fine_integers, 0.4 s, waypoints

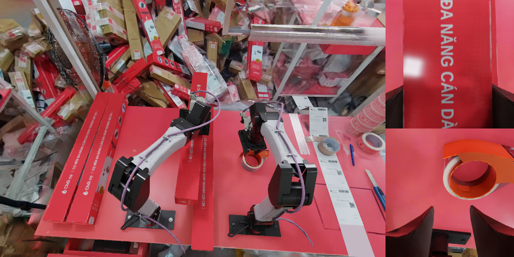R 281 -201 122, 13 3 -99, 22 -98 0, 47. L 370 55 176, 74 -2 -67, -4 -100 -2, 79. Camera -127 41 913, 55 2 -83, 6 -100 1
28050,-20070,12151,-30985,-3473,-2073,4680,36973,5454,17611,28711,-747,12660,7872

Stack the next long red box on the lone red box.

28055,-20093,12142,-30986,-3458,-2072,4634,25243,906,20275,28042,625,14216,6534
